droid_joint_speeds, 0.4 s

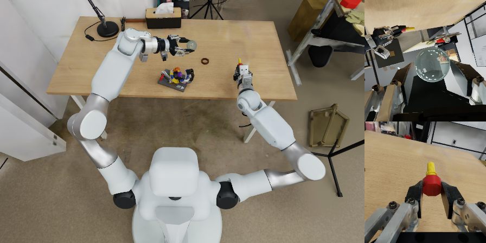R joints -93 -24 80 108 114 -25 39, 647 -346 86, 97 -9 -25, -3 -98 21, 24. L joints 93 72 -69 -59 56 -16 -51, 617 -64 244, 39 -86 -34, 92 33 21, 50. Camera -131 -18 877, 48 -1 -88, 0 -100 1

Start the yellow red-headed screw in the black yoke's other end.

[0.14, -0.09, -0.20, -0.07, -0.38, 0.06, -0.05, 0.87, 0.07, -0.07, -0.06, 0.07, 0.34, 0.32, -0.26, 0.63]
